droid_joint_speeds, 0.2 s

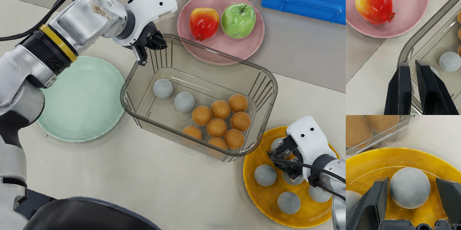R joints -30 -62 28 7 32 28 44, 327 -176 24, 43 54 -73, 79 -61 2, 51. L joints -83 45 -60 36 -50 52 -43, 414 97 122, 39 -46 -80, -75 -66 1, 7. Camera 68 -43 695, 35 12 -93, 33 -94 0

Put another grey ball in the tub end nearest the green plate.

[0.00, 0.00, 0.01, -0.01, 0.00, 0.01, -0.01, 0.36, 0.00, 0.00, 0.00, 0.00, 0.00, 0.00, 0.00, 1.00]
